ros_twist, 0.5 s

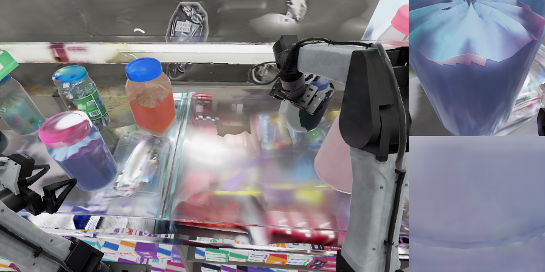R 505 -235 117, 43 -37 -82, -64 -77 1, 98. L 197 406 111, 87 -35 -34, -37 -93 0, 98. Camera -82 -5 568, 68 9 -72, 8 -100 -4

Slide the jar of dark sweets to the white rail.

right_twist: {linear: {x: 0.001, y: -0.001, z: -0.001}, angular: {x: 0.00, y: -0.01, z: 0.00}}
right_gripper: {position: 0.098}
left_twist: {linear: {x: 0.000, y: 0.000, z: 0.000}, angular: {x: 0.00, y: 0.00, z: 0.00}}
left_gripper: {position: 0.098}
